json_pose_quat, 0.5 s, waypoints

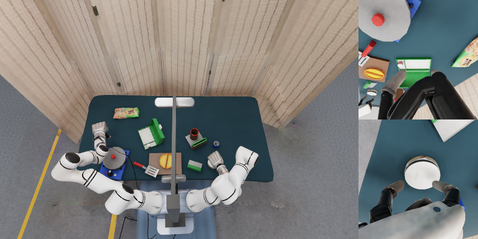R 266 -283 47, 15 -25 -96, 87 50 0, 54, tips 13 87 131, 5 135 152, -8 78 94, -25 81 77, -43 76 77. L 432 414 221, 16 -43 -89, 94 35 0, 43, tips 21 91 123, 45 127 144, 34 76 79, 51 74 70, 61 80 51. Camera -149 -3 1396, 49 -3 -87, -5 -100 1
{"right": {"position": [0.266, -0.283, 0.047], "rotation": [0.127, 0.494, 0.857, -0.072], "gripper": 0.054, "thumb": [0.013, 0.087, 0.131], "index": [0.005, 0.135, 0.152], "middle": [-0.008, 0.078, 0.094], "ring": [-0.025, 0.081, 0.077], "little": [-0.043, 0.076, 0.077]}, "left": {"position": [0.432, 0.414, 0.221], "rotation": [0.192, 0.555, 0.798, -0.136], "gripper": 0.043, "thumb": [0.021, 0.091, 0.123], "index": [0.045, 0.127, 0.144], "middle": [0.034, 0.076, 0.079], "ring": [0.051, 0.074, 0.070], "little": [0.061, 0.080, 0.051]}}

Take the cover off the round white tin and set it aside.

{"right": {"position": [0.274, -0.278, 0.047], "rotation": [0.125, 0.492, 0.858, -0.083], "gripper": 0.092, "thumb": [0.013, 0.078, 0.140], "index": [0.005, 0.151, 0.151]}, "left": {"position": [0.432, 0.413, 0.221], "gripper": 0.050, "thumb": [0.021, 0.092, 0.123]}}
